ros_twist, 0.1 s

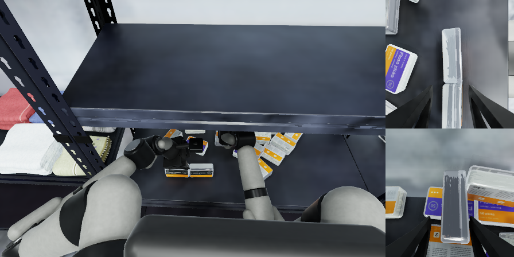R 561 -65 76, 76 3 -65, 5 -100 0, 47. L 376 91 94, 11 -48 -87, -99 -2 -11, 44. Camera -33 41 783, 63 4 -78, 5 -100 -1

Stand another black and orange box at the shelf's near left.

right_twist: {linear: {x: -0.011, y: 0.002, z: -0.024}, angular: {x: -0.01, y: 0.06, z: -0.03}}
right_gripper: {position: 0.004}
left_twist: {linear: {x: 0.007, y: -0.019, z: 0.013}, angular: {x: -0.04, y: -0.22, z: -0.11}}
left_gripper: {position: 0.052}
